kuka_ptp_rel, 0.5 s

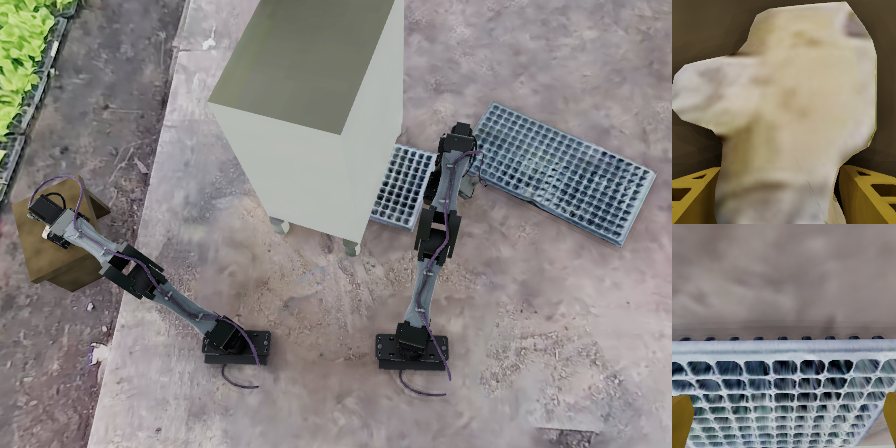R joints -14 135 129 -84 -14 93, 454 -320 112, 6 24 -97, -95 30 2, 93. L joints 59 129 120 -43 -4 -4, 289 758 167, 25 58 -78, 91 -42 -2, 53. Camera -247 -204 1463, 39 12 -91, 5 -99 -11

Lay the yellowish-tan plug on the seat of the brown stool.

L: PTP_REL {A1 0.19, A2 0.41, A3 -0.02, A4 0.38, A5 0.02, A6 -0.10}
L: GRIP(14.7)
